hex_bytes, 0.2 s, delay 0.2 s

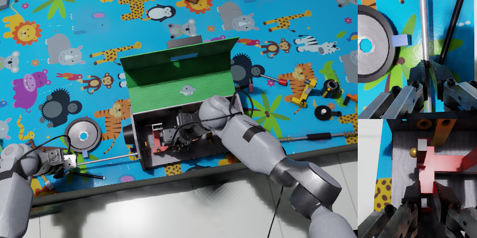R -45 1329 395, -49 86 -10, -18 0 98, 18. L -365 1325 334, 21 96 20, 18 17 -97, 8. Camera 1605, 0 93 36, 100 0 0

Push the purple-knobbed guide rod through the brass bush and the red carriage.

800800800800800800FFF8407FE814800800800FFF
